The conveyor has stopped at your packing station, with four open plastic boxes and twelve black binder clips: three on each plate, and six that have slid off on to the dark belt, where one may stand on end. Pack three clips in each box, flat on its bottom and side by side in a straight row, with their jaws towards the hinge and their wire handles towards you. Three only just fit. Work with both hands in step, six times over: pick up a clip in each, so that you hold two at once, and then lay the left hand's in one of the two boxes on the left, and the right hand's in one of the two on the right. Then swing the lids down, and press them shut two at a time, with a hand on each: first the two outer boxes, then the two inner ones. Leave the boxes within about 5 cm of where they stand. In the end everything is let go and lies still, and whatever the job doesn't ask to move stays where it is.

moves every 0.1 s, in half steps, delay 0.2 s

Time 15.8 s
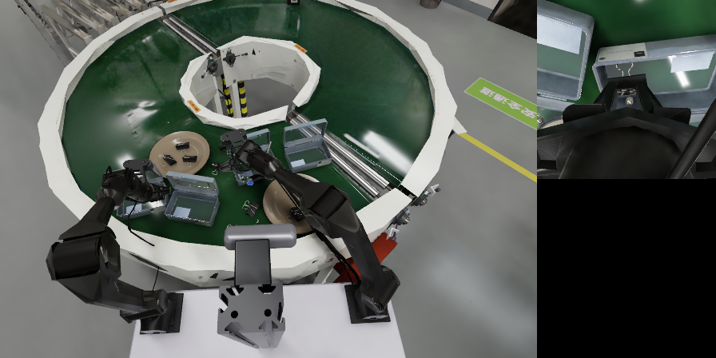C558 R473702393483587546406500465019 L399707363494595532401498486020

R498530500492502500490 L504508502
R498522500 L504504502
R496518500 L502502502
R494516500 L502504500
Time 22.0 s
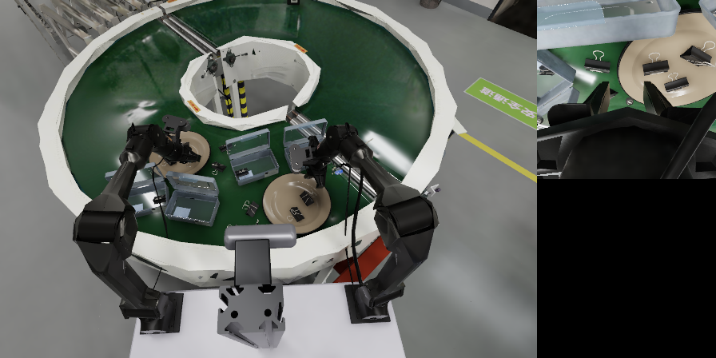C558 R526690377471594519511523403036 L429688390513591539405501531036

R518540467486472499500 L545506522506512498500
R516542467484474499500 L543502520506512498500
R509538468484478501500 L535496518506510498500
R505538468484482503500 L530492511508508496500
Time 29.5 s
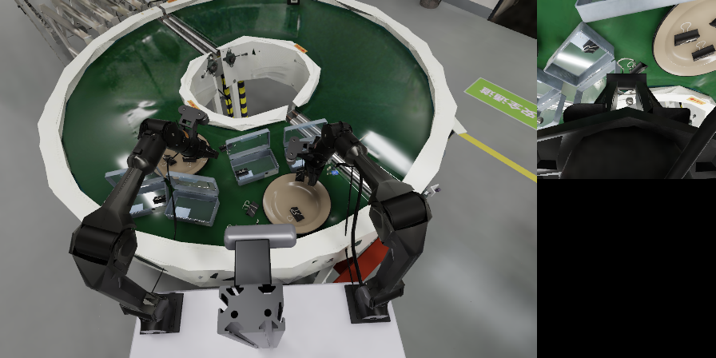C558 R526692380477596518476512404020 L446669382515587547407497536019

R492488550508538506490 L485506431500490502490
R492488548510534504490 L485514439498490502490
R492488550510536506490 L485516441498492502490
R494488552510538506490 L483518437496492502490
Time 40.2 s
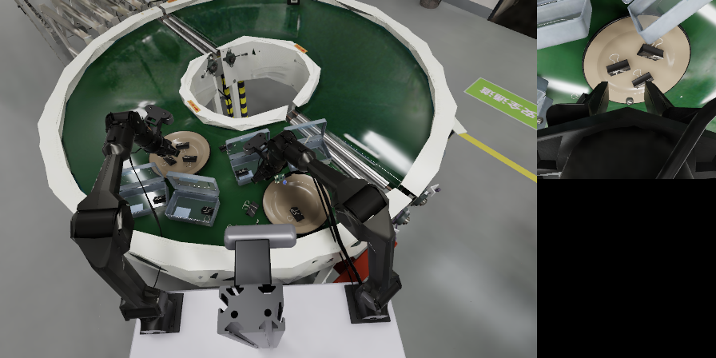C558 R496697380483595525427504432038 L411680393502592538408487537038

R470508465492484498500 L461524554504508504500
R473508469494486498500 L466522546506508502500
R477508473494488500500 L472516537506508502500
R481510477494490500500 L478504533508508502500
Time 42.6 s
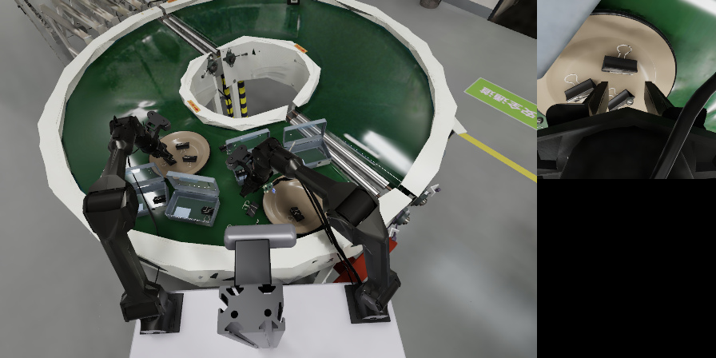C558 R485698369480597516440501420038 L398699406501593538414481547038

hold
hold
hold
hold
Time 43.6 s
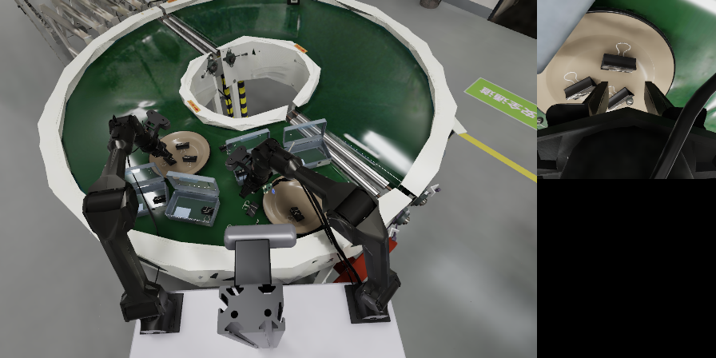C558 R484699368481597515442501419038 L398698406501592538414481547038

R479522475498492496500
R487524483496496496500
R490524492498496496500
R492524496498498496500
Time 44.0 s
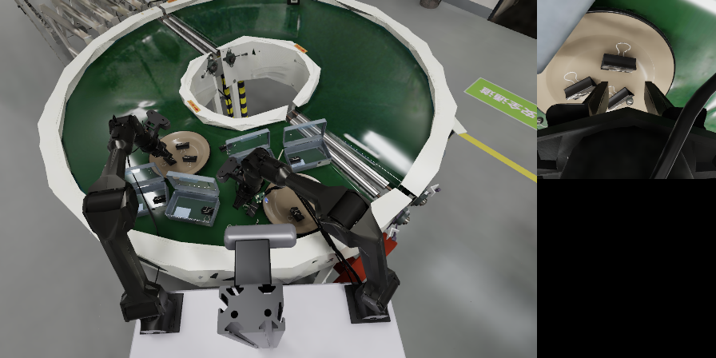C558 R479703361482598512448501415038 L398698406501592538414481547038

R494520500498498496500
R494516502
R496512504500500498500
R496506506
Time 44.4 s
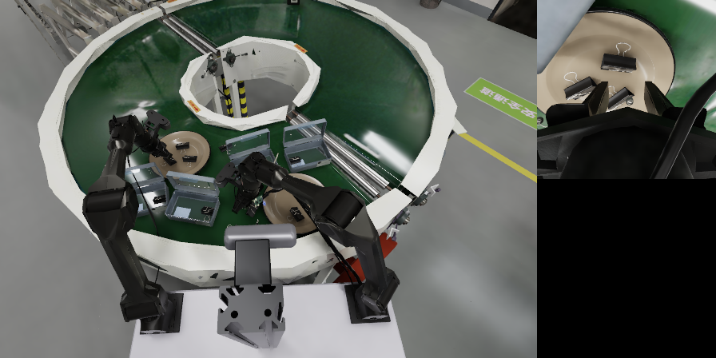C558 R478708360486599509449500414038 L398698406501592538414481547038

R494508506500500500500
R494508506
R494504506502500500500
R494498506
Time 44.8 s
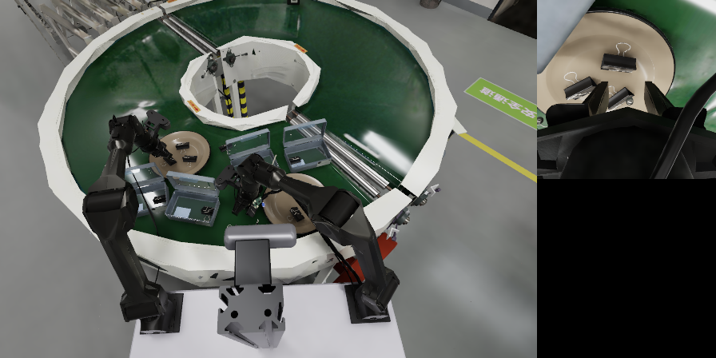C558 R479711359487599507449500414038 L398698406501592538414481547038

R496496506
R496492508
R496492508
R496492508
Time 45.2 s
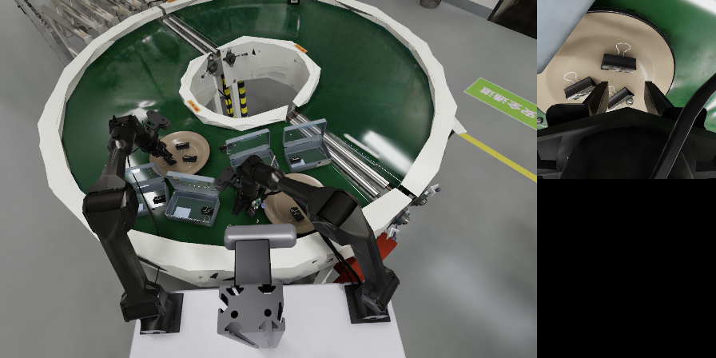C558 R478712359488599507449500414038 L398698406501592538414481547038

R498494506
R500498504
hold
hold
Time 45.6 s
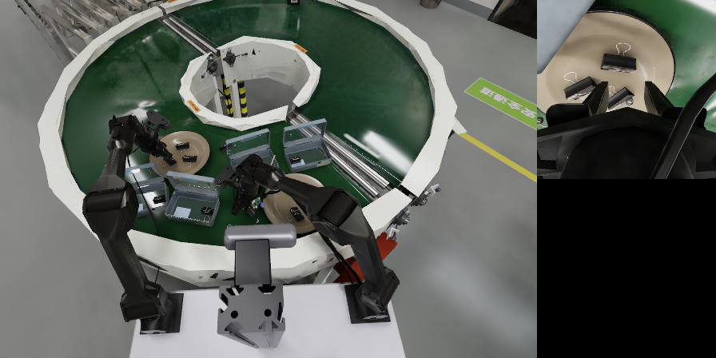C558 R478711360487599508449500414038 L398698406501592538414481547038

R500500500500500500463
R502500500500500500463
R502500500500500500477
R502500500500500498482
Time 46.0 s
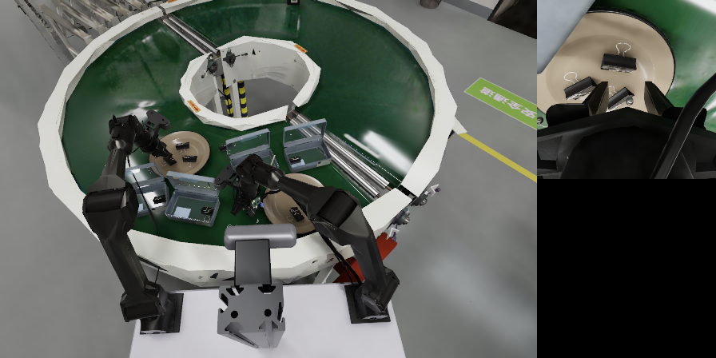C558 R477711360487599508449500414022 L398698406501592538414481547038

R500500498500500498482
R502500500500500500482
R502484500
R502468498502500502490
R502454496504492506490
R502446496508486510490
R502444494510482510490
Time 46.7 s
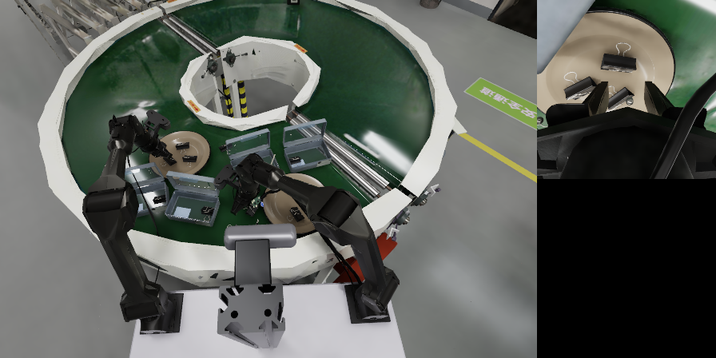C558 R477710360486599508449500414020 L398698406501592538414481547038

R502450494509480512490
R500468496516442503490
R498484498524404493490
R498494500531376485490
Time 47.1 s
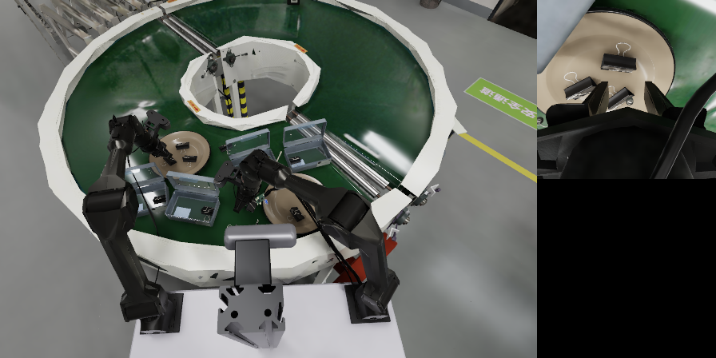C558 R478701359481597512460503408020 L398698406501592538414481547038

R498498500533366483490
R498498500533362483490
R498496500535362482490
R500504498523398489490
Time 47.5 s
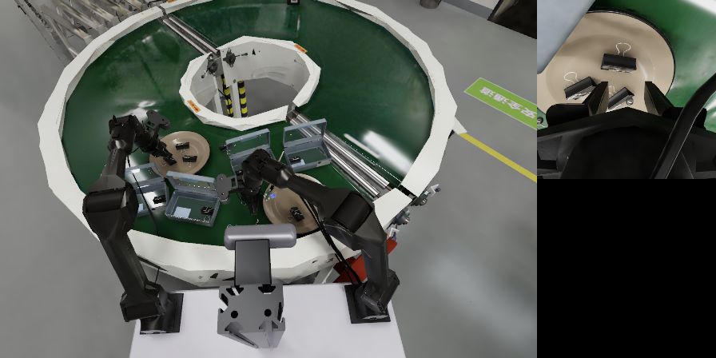C558 R478700359480597512525517405020 L398698406501592538414481547038

R500512494508434496490
R502520492498460500490
R502524490494468500490
R504526490492470500490
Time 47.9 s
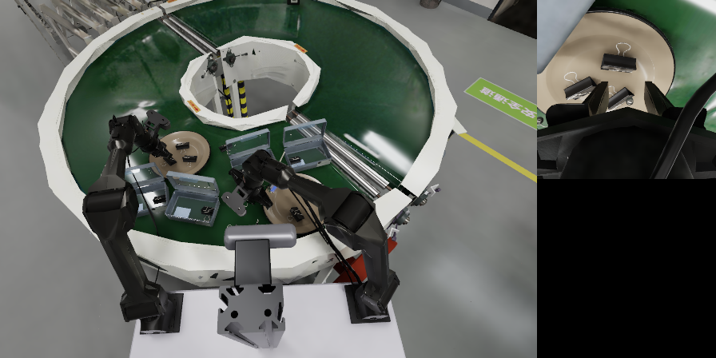C558 R478701359479597511573523436020 L398698406501592538414481547038

R505532488492472500490
R505534488490480500490
R502534490492486500490
R500530492492490500490
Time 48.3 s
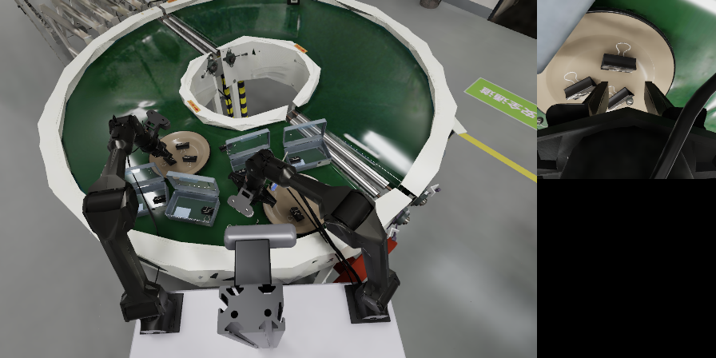C558 R478704358478597505583522449020 L398698406501592538414481547038

R500524492494494500490
R500524494494498502490
R500526494494500502490
R500526494494500502490
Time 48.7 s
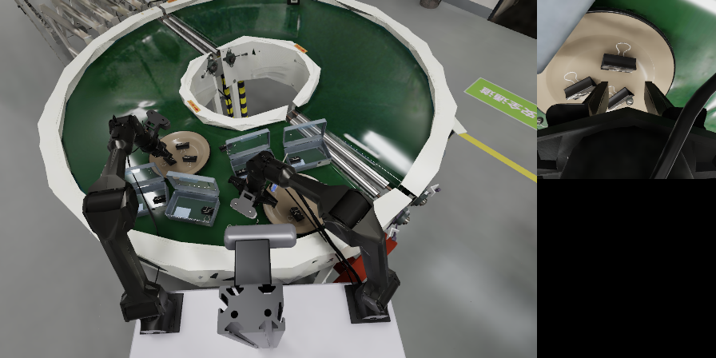C558 R479707358478598503586521454020 L398698406501592538414481547038

R500522494494500500490
R500516494494502500490
R500512494494502500490
R500510494494502502490
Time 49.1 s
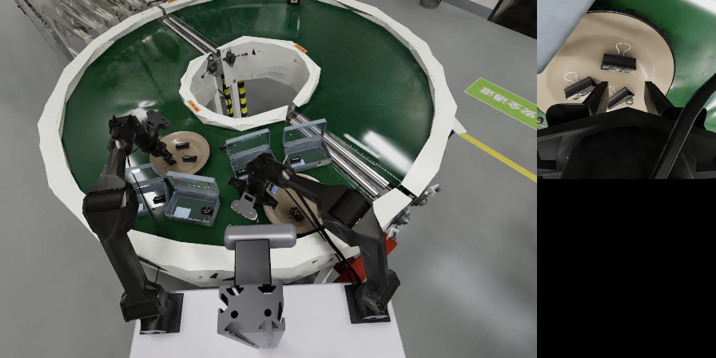C558 R479709358478598503587521454020 L398698406501592538414481547038

R500510494494502502490
R500510494494502502490
R500508494
R500506496
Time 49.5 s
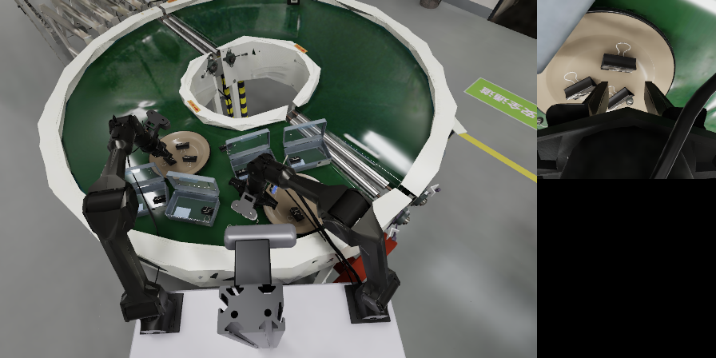C558 R478709357478597502586521454020 L398698406501592538414481547038

hold
hold
hold
hold
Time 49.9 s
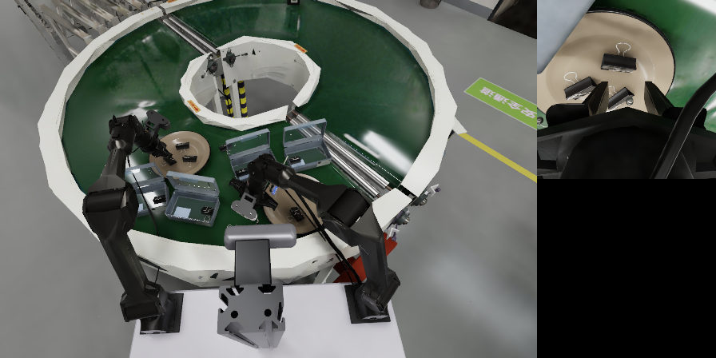C558 R478710357477597500586520453020 L398698406501592538414481547038

R500500500500500498514
R500500500500500498513
R500500500500500500511
hold
hold
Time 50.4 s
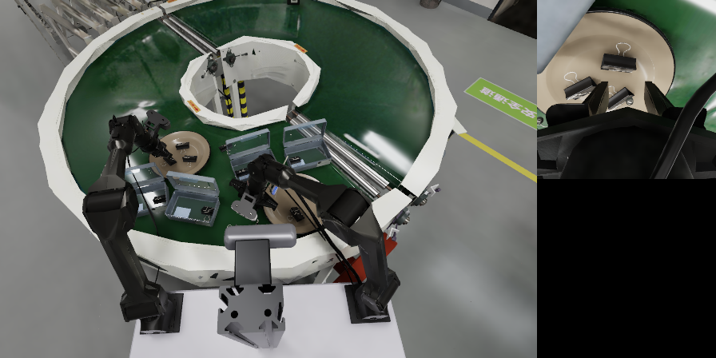C558 R479711357477597500586520453031 L398698406501592538414481547038

hold
R502488498
R504480498
R508466498
R508454498
R508450496504500496500
R506454494510502494500
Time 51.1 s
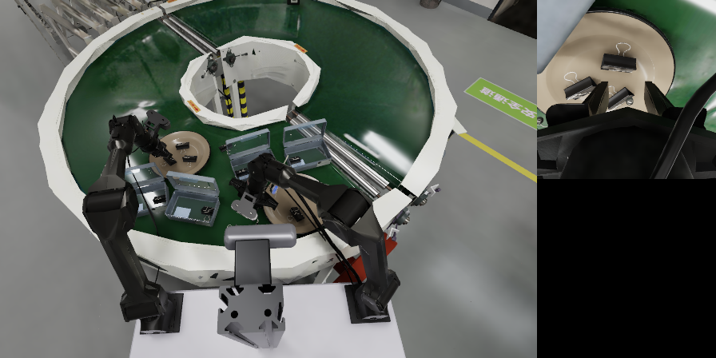C558 R479709357477597500586520453031 L398698406501593538414481547038

R502468490514504491500
R497478488519504489500
R498488492504546494507
R500492498492588504507
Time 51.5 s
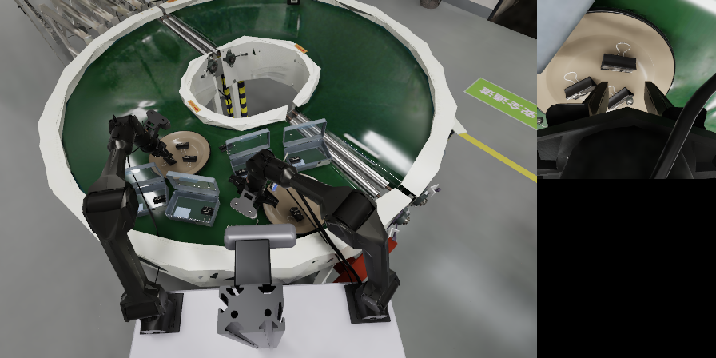C558 R479703356480598505586520453031 L398698406501593538414481547038

R504492502481620511500
R504492504477630513500
R504492502477632515500
R502492502477632515500
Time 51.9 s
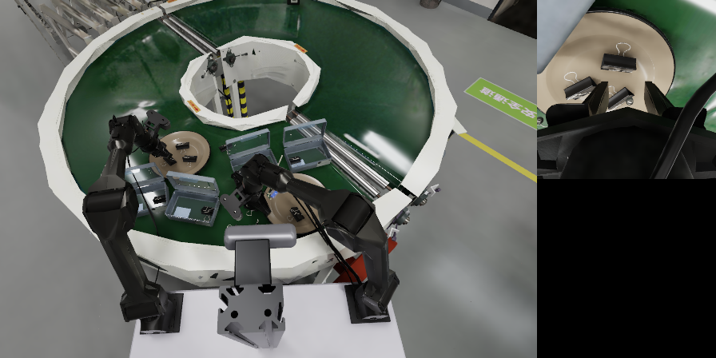C558 R479702355483598508556517419037 L398698406501593538414481547038

R502494504477632515500
R502494504477632515500
R504494504477634515500
R502494506477634515500
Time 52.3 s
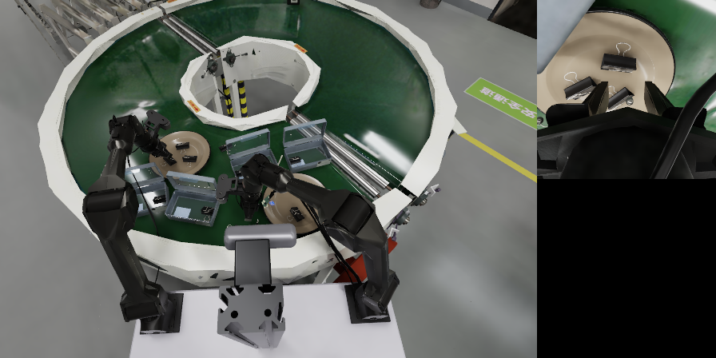C558 R479702354483598509475504403037 L398698406501593538414481547038

R502494506477634515500
R504492506477632515500
R502492506477632515500
R502492508477634517500
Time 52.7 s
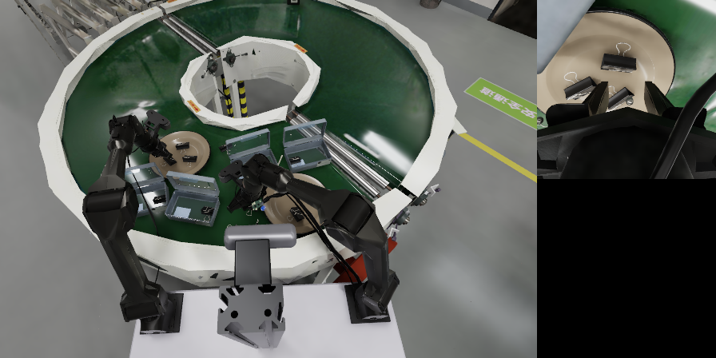C558 R480703354484598509421492440037 L398698406501593538414481547038

R502492508477634517500
R502494508479634517500
R500488506496588510500
R498484502512544503500
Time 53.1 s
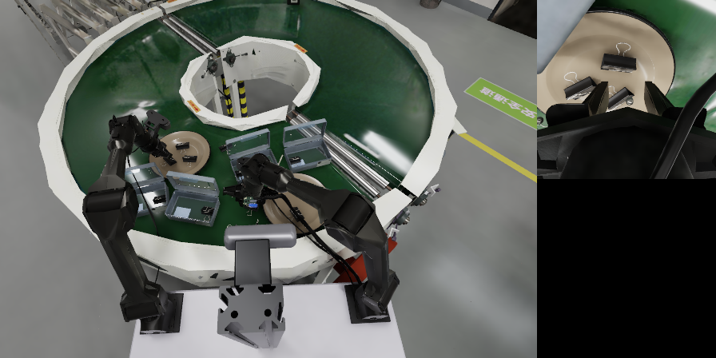C558 R480703354484598509402483512037 L398698406501593538414481547038

R494478498528508495500
R492474494538494492500
R492470496545492490500
R492470498546490490500
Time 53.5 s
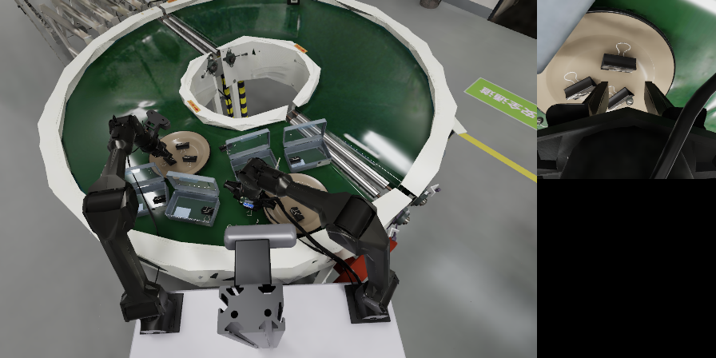C558 R479701352487598516410481539038 L398698406501593538414481547038

R492468500547490488500
R492468502545490488500
R494468506543490490500
R496470508541492490500
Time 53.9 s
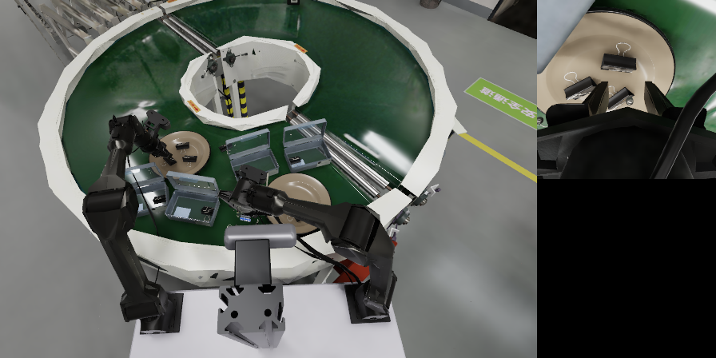C558 R478698348491593534407480530038 L398698406501593538414481547038

R497476514530494493500
R499480518522496495500
R503484520516496497500
R505486520514496497500
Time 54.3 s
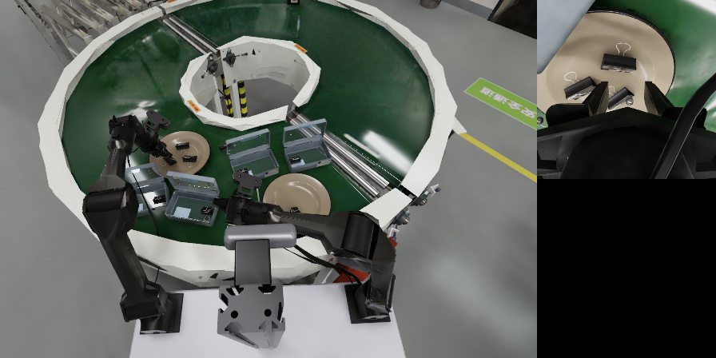C558 R476696346493588546405479525038 L398698406501593538414481547038

R505486520514496497500
R503486520514496497500
R501486516512496497500
R499490512508496498500
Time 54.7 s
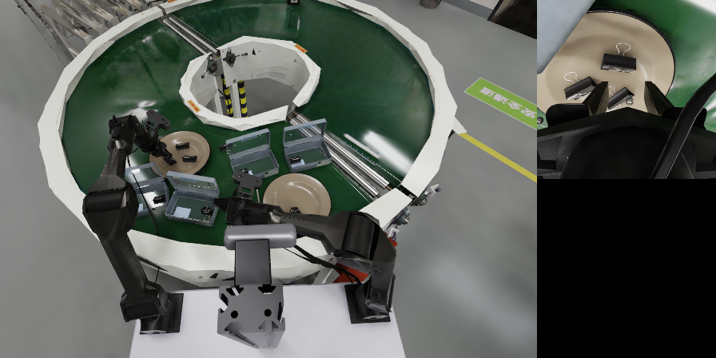C558 R477695347494587548405480525038 L398698406501593538414481547038

R500494506
R500498504
hold
hold
